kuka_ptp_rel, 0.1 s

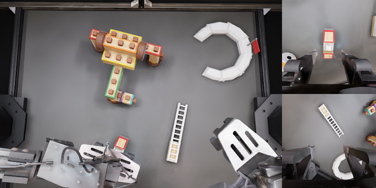R joints 15 -11 7 -6 89 -24, -46 -170 277, 5 14 -99, 77 63 13, 55. L joints -12 14 10 -2 66 96, -82 70 104, -3 0 -100, -33 -94 1, 55. Camera 3 0 712, 14 0 -99, 0 -100 0

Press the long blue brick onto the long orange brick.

R: GRIP(56.2)
L: PTP_REL {A1 -0.01, A2 0.68, A3 0.49, A4 0.11, A5 -1.00, A6 -0.05}
L: GRIP(56.1)
